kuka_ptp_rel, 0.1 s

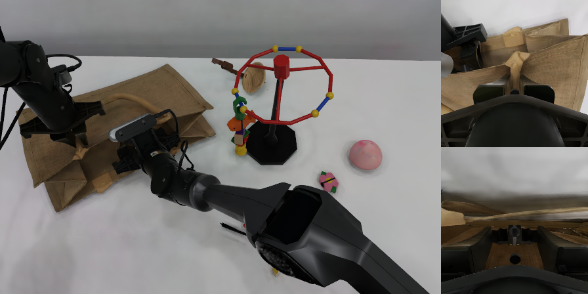R joints 48 161 -117 66 -20 -55, 443 212 40, 73 50 -47, -57 82 0, 55. L joints -1 114 -77 -1 52 -20, 392 302 117, 7 -3 -100, -35 93 -5, 11. Camera 4 1 698, 54 4 -84, 3 -100 -2

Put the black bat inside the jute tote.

R: PTP_REL {A1 -0.01, A2 0.65, A3 -1.12, A4 1.59, A5 0.06, A6 -1.73}
R: GRIP(68.2)
L: GRIP(0.0)
